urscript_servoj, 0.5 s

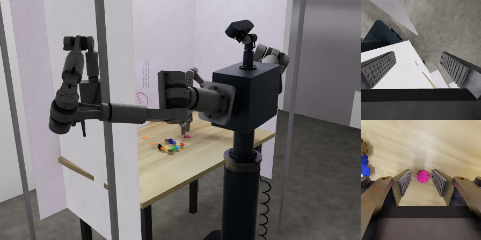R joints -63 91 98 -108 18 127 7, 442 -275 36, 8 1 -100, 20 -98 0, 43. L joints 21 13 -56 -106 70 -111 -8, 278 505 311, 1 0 -100, 66 75 0, 81. Camera -717 1386 840, 55 -76 -34, -81 -58 0
servoj([-1.0988, 1.5949, 1.7152, -1.8931, 0.3095, 2.2109, 0.1268]) # right
rq_move(119) # right
servoj([0.3643, 0.2345, -0.9718, -1.8435, 1.2215, -1.9412, -0.1368]) # left
rq_move(0) # left

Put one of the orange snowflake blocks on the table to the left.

servoj([-0.8323, 1.6906, 1.5910, -1.5764, 0.2588, 2.1174, 0.0546]) # right
rq_move(115) # right
